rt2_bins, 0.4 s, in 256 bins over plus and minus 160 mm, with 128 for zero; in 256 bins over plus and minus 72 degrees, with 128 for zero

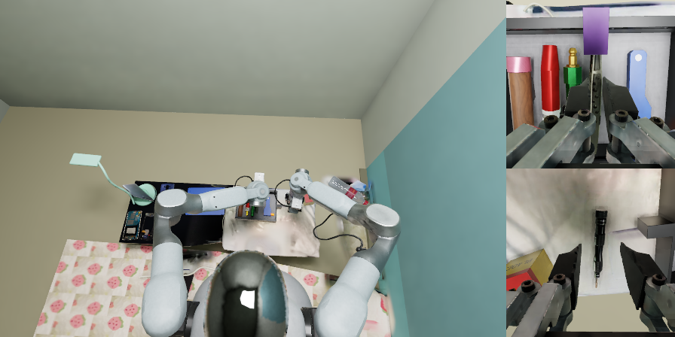R 484 -185 82, 0 0 -100, 14 99 0, 32. L 517 -8 87, 25 -1 -97, -6 -100 -1, 10. Camera 73 -12 1376, 43 3 -90, 5 -100 -1

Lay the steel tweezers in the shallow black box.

0 128 128 128 128 128 128 166 125 129 118 128 129 129 255
